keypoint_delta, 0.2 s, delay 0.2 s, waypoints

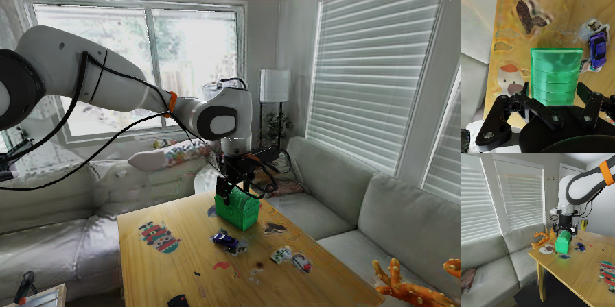R 12 408 629, 0 100 0, -71 0 -71, 88. Camera 480, -1 37 93, 100 2 0

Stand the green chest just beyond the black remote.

R500513500503499504497499497
